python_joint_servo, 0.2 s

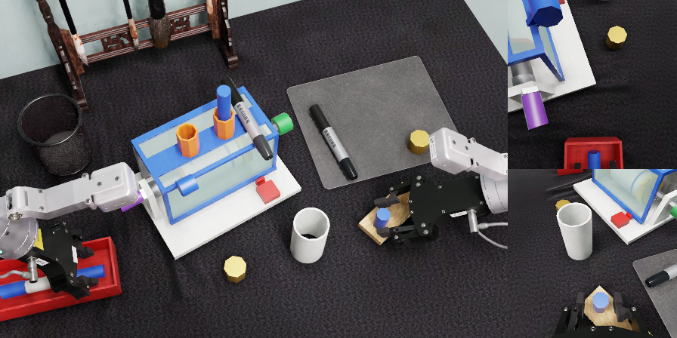R joints 18 58 -38 -81 31 -2 55, 408 -223 41, 25 78 -57, 95 -31 -1, 36. L joints -67 48 84 -76 -16 20 -66, 457 190 44, -3 -33 -94, -100 6 1, 36. Camera 119 59 840, 46 -14 -88, -29 -96 0
right.servo_j([0.319, 1.011, -0.669, -1.413, 0.547, -0.028, 0.952])
right.gripper.move(0.036)
left.servo_j([-1.175, 0.834, 1.460, -1.331, -0.275, 0.348, -1.153])
left.gripper.move(0.036)

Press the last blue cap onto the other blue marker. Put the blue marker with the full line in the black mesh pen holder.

right.servo_j([0.326, 0.989, -0.678, -1.406, 0.535, -0.020, 0.940])
left.servo_j([-1.263, 0.886, 1.499, -1.413, -0.351, 0.398, -1.138])
